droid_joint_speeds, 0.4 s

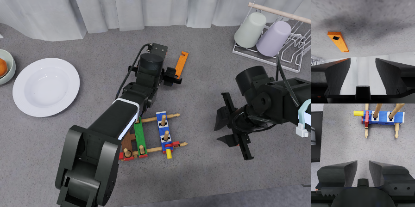R joints -2 94 48 -40 -18 93, 266 -209 138, 4 31 -95, 100 -9 1, 23. L joints -32 155 116 3 -2 1, 553 -131 63, 65 -43 -62, 56 83 1, 49. Camera 157 6 756, 36 -11 -92, -29 -96 1

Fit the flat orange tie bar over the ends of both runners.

[0.00, 0.00, 0.00, 0.00, 0.00, 0.00, 0.73, 0.00, 0.10, 0.12, -0.07, 0.06, 0.02, 0.44]
